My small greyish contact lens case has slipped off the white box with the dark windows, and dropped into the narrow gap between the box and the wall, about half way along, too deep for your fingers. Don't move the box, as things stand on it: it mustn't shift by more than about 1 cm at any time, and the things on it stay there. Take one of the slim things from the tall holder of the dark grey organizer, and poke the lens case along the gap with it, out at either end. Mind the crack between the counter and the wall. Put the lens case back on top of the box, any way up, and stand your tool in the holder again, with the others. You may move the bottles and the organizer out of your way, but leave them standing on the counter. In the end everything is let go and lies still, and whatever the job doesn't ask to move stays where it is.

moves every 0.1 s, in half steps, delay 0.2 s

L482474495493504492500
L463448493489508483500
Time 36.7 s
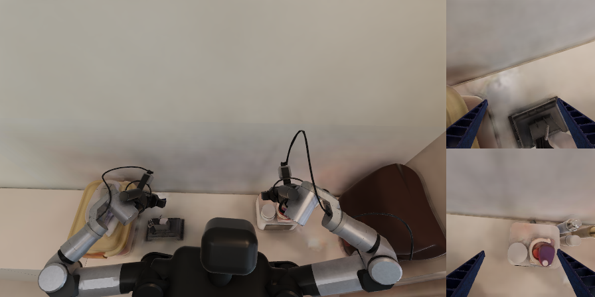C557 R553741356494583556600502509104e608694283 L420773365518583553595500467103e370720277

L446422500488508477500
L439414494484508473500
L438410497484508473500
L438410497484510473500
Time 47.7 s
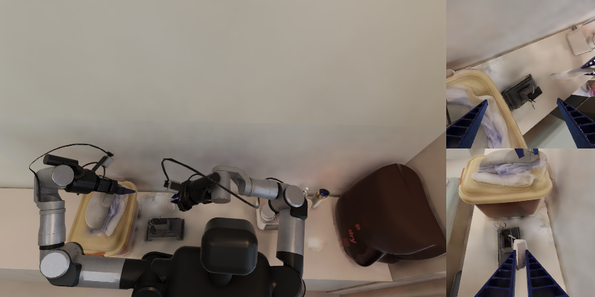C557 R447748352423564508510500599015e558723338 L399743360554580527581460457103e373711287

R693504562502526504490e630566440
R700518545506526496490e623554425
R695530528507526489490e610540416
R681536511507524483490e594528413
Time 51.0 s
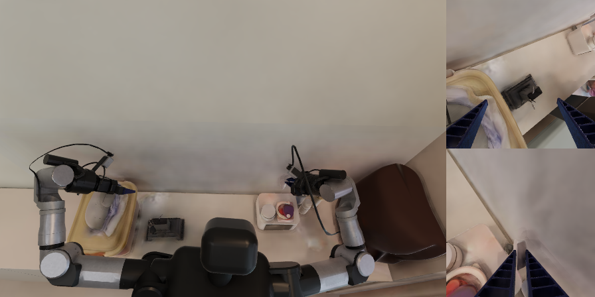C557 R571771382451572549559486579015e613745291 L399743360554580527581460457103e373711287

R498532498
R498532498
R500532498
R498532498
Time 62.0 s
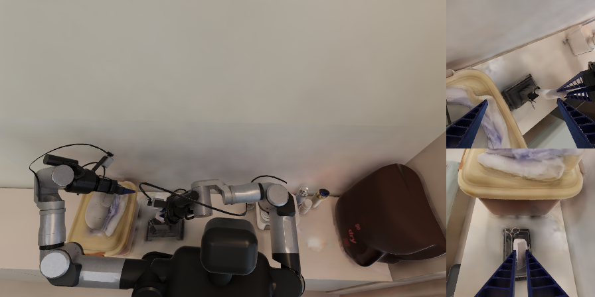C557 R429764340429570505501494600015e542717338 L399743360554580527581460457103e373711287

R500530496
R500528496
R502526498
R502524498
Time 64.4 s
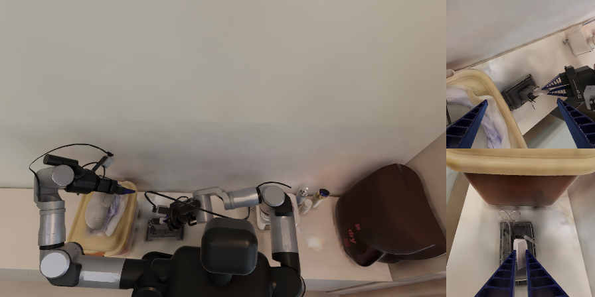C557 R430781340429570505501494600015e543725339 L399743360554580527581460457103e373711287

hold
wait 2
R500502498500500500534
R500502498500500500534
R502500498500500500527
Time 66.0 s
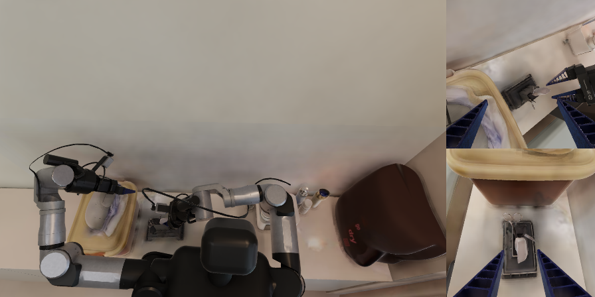C557 R432774339432573504500495600048e543720339 L399743360554580527581460457103e373711287

hold
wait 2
R519520517501500492500e504502500
R576572556510502471500e514504501
R658632603516504443500e530508504
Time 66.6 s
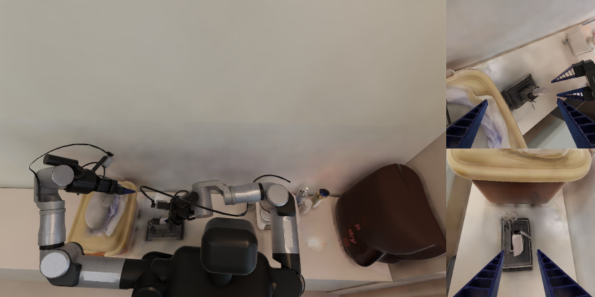C557 R434771341434575505500494600048e544717338 L399743360554580527581460457103e373711287

R740666623514504421500e542512503
R662602574506504449500e528510502
R691590558500504444500e532510502
R769598556494498422500e540512499
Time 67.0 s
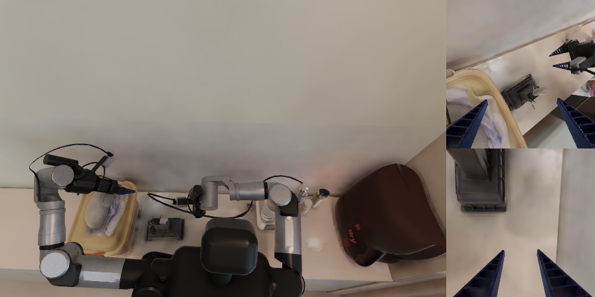C557 R467795359468594513496485599048e549718338 L399743360554580527581460457103e373711287

R702568541494504444500e534510499
R674540515490502453500e528508498
R693530504484498447500e530506498
R668522500487502457500e530506498
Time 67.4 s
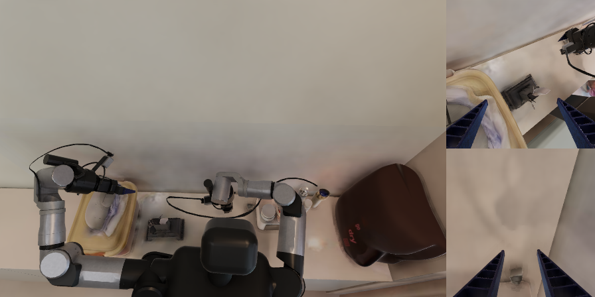C557 R508810368509599510490491599048e555720338 L399743360554580527581460457103e373711287

R564508497495502484500e514502499
R512502499
hold
hold
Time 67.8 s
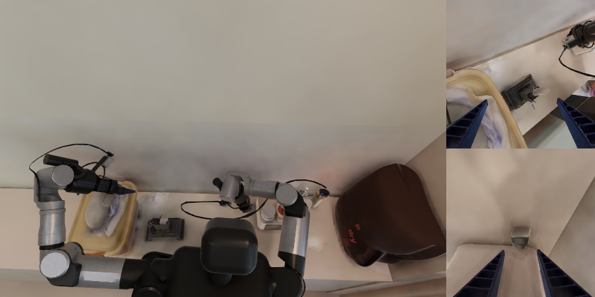C557 R532813368531595504489500599048e559721338 L399743360554580527581460457103e373711287

hold
R502506498500500500496
R502512498
R502514498
R500512500
R500510500
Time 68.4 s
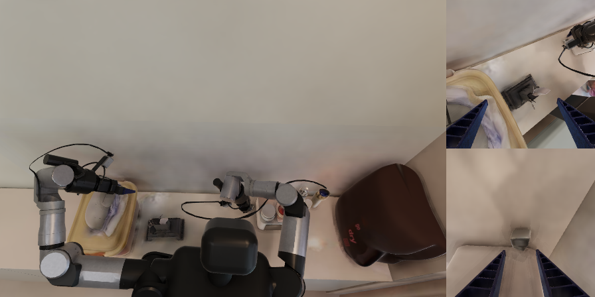C557 R532814368531595504490500599045e559722338 L399743360554580527581460457103e373711287

R500510500
R500510500
R500510500
R500510500
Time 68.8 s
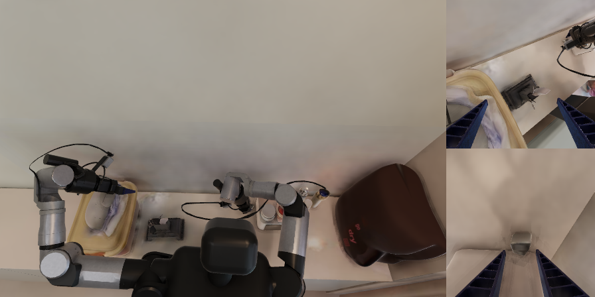C557 R532816368531595504489500599045e559723338 L399743360554580527581460457103e373711287

R500508500
R500508500
R500508500
R502510500
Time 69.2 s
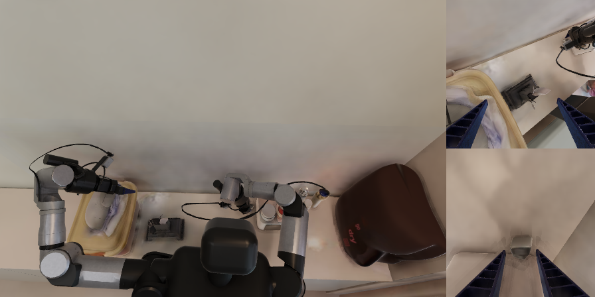C557 R532818368531595504489500599045e558724338 L399743360554580527581460457103e373711287

R502510500
R500510500
R500508500
hold
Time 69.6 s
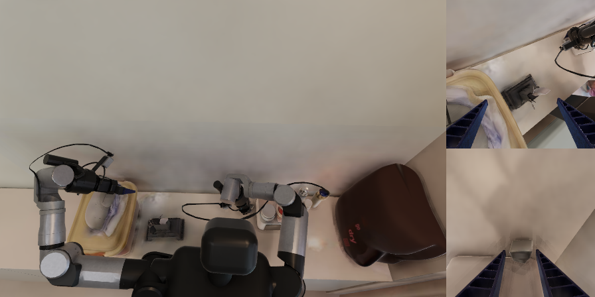C557 R532819368531595504489500599045e558724339 L399743360554580527581460457103e373711287

hold
hold
hold
R500500500500500500460
R500500500500500500460
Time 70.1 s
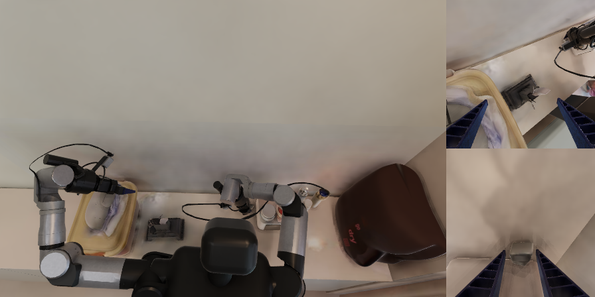C557 R532820368531595504489500599045e558725339 L399743360554580527581460457103e373711287

R500500500500500500470
R500500500500500500473
R500500500500500500473
R500500500500500500473
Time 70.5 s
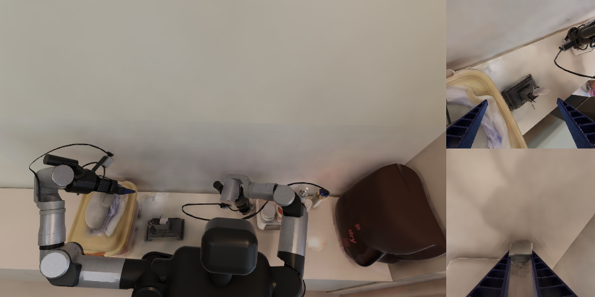C557 R532820368531595504489500599028e558724339 L399743360554580527581460457103e373711287

R494474500
R490448499
R488422503
R492412503
R494406504
R498406502
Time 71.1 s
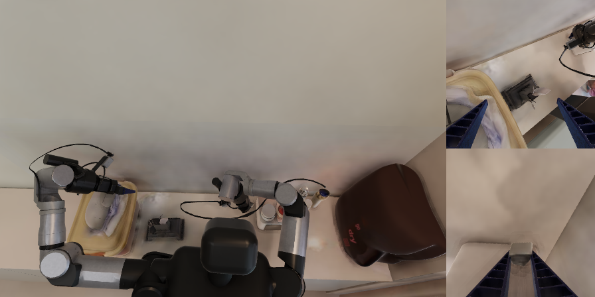C557 R531809368531595503490500599028e559719338 L399743360554580527581460457103e373711287

R508424503
R518442503500496500490e515456485
R512470501e509470489
R504488502
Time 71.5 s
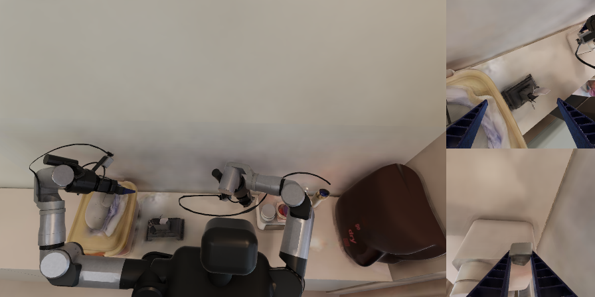C557 R532793368531595503489500599028e560711336 L399743360554580527581460457103e373711287

hold
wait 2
R510500501498496500490
R522504504498494500490
R530506504498494500490
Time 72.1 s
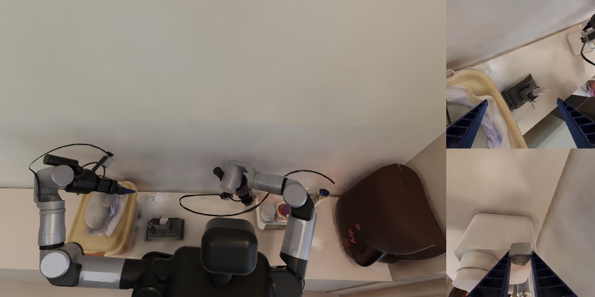C557 R533791368531595503488500599028e562707335 L399743360554580527581460457103e373711287

R528506502498494500490
R524504502498494500490
R520504501
R518506501498496500490
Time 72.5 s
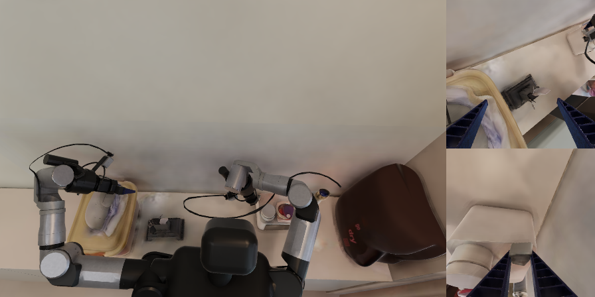C557 R539791369531595504483502599028e566707334 L399743360554580527581460457103e373711287

R518506501
R516504501
R514504501
R514504501
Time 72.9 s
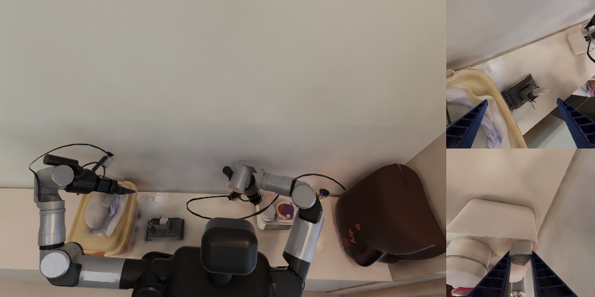C557 R542792369530595503481502598028e569708333 L399743360554580527581460457103e373711287

R514504501
R512502501
R510502499500498500490
R508502499
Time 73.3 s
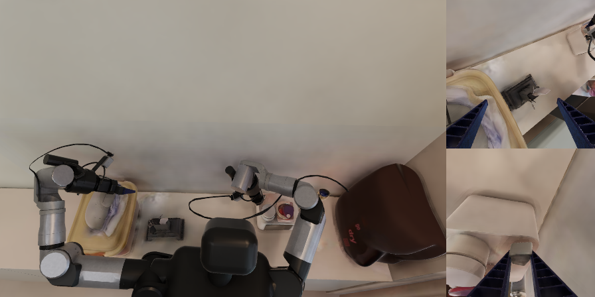C557 R544793370530595503481502598028e571708332 L399743360554580527581460457103e373711287

R508504499
R508502501
R508502499
R508502501
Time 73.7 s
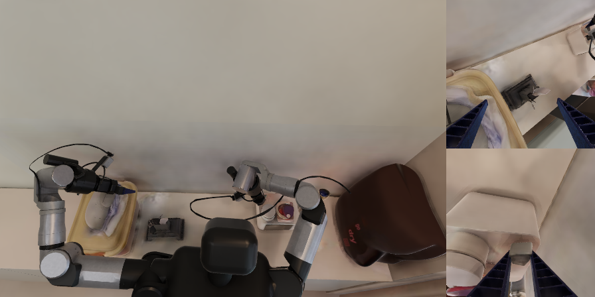C557 R546793370530595504480502598028e572708332 L399743360554580527581460457103e373711287

R508504501498498500490
R508506501
R508506501e502494498
R506506500e502494498
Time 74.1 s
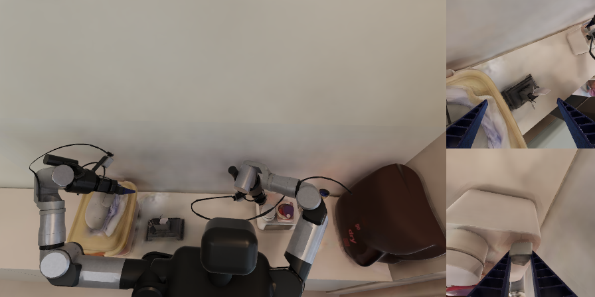C557 R547793370530595503479503598028e573708332 L399743360554580527581460457103e373711287

R504504500
R504506500
R504506500
hold
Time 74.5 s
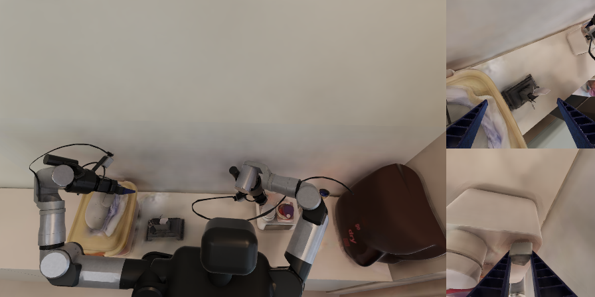C557 R548795370530595503479503598028e573707331 L399743360554580527581460457103e373711287

hold
hold
R500500500500498500514
R500500500500498500513
R500500500500500500511
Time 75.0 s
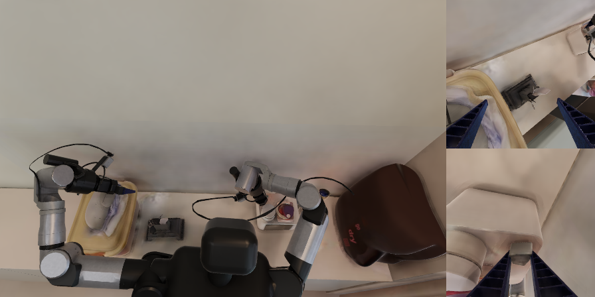C557 R548795370530595503479503598028e573708331 L399743360554580527581460457103e373711287

hold
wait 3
R496470500
R494440500
R470416502
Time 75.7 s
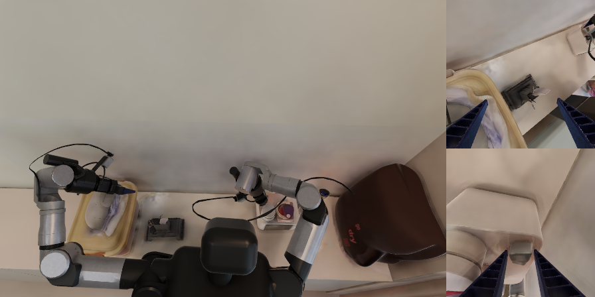C557 R548794369530595503479504598039e573707331 L399743360554580527581460457103e373711287

R452412498
R444420498
R450432498
R470462498
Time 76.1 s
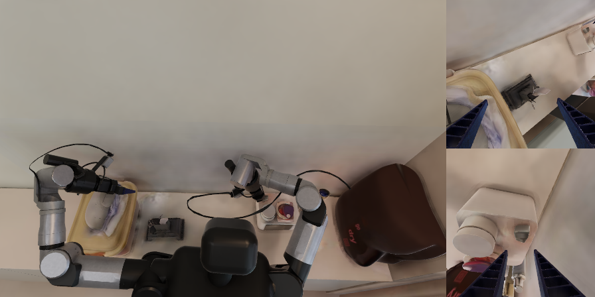C557 R542779369530595503479504598039e569701330 L399743360554580527581460457103e373711287

R488486501
hold
hold
hold
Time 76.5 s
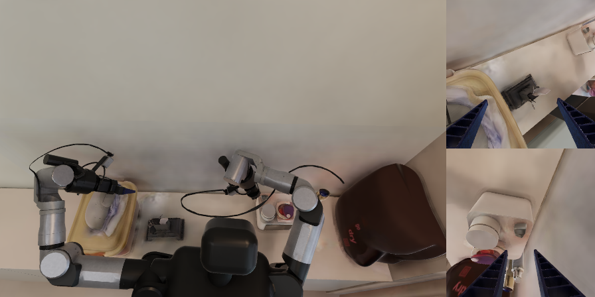C557 R537773369530595503479503598039e565698330 L399743360554580527581460457103e373711287

hold
hold
hold
hold
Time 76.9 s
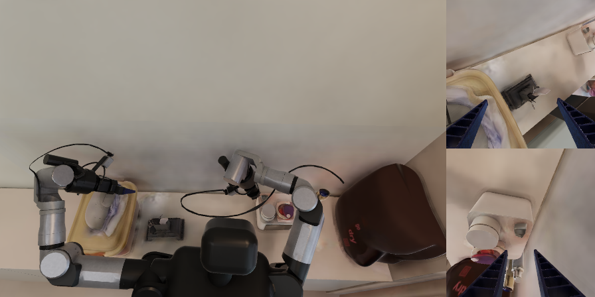C557 R537773368530595503479503598039e565698330 L399743360554580527581460457103e373711287

hold
hold
hold
hold
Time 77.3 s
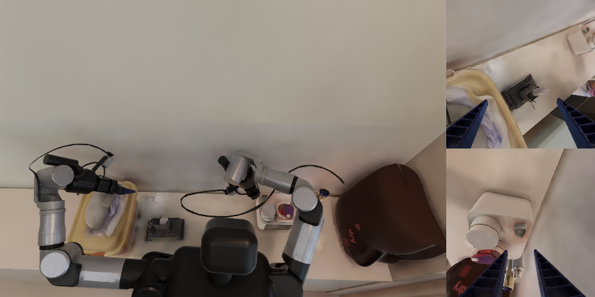C557 R537773368530595503479503598039e565698330 L399743360554580527581460457103e373711287

hold
hold
hold
hold
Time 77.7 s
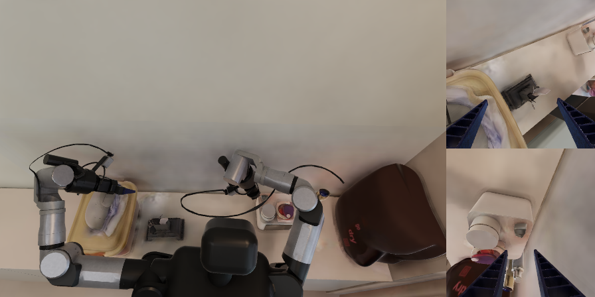C557 R537773368530595503479503598039e565698330 L399743360554580527581460457103e373711287

done
